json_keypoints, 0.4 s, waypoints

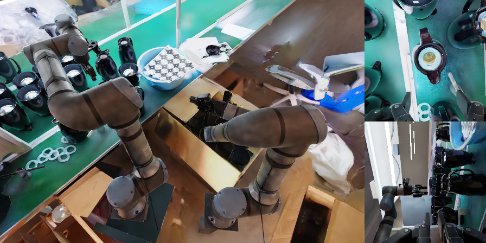R 436 -40 321, 36 93 -5, -1 -5 -100, 16. L 567 524 293, 0 0 -100, -67 -74 0, 73. Camera -191 -29 1045, 56 3 -83, 9 -100 2
{"right": {"points": [393.2, -151.7, 327.7, 436.0, -38.7, 339.2, 435.6, -40.7, 303.2]}, "left": {"points": [566.7, 524.3, 412.8, 535.9, 489.8, 292.7, 598.2, 559.1, 293.0]}}

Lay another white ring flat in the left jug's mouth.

{"done": true}
